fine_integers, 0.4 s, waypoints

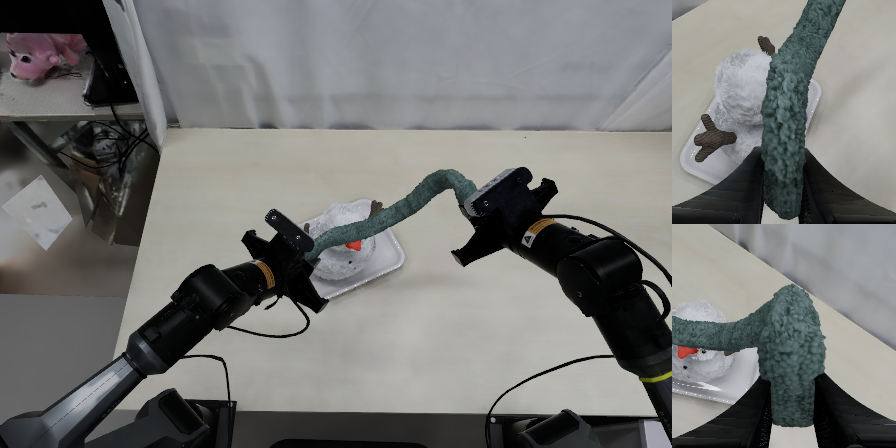R 301 -149 382, 71 35 -62, 59 -77 25, 21. L 245 100 283, 55 -43 -71, -66 -75 -6, 16. Camera -44 40 958, 47 2 -88, 4 -100 0
30057,-14878,38211,-25679,-10436,-13478,2123,24490,9960,28336,25390,-9845,10655,1572

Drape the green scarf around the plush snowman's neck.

35090,-14216,34700,-25913,-13573,-12888,0,24853,14168,30540,26627,-7132,10381,0
